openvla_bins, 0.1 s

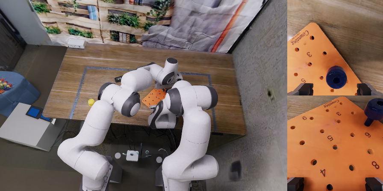R 139 79 1318, -9 4 99, 98 -15 10, 78. L 182 -47 1325, 1 61 80, 98 -16 10, 56. Camera 1222, 2 -47 -88

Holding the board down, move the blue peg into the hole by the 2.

128 128 128 128 128 128 255 129 131 131 128 128 128 188
